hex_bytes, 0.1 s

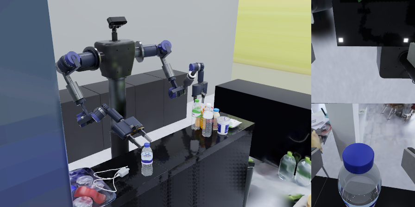R -59 688 1280, 71 42 -56, -62 0 -78, 75. L 354 767 2107, 0 100 3, -74 1 -67, 90. Camera 875, 0 34 94, 100 0 0

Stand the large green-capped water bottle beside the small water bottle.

8388047D08008008002EA800800800800800800039
